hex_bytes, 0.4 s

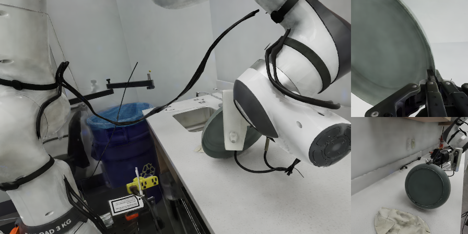R 171 174 595, -5 5 100, 4 -100 5, 5. Camera 404, -5 31 95, 99 16 0

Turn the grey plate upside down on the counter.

7FE80D8028048027FDFFF
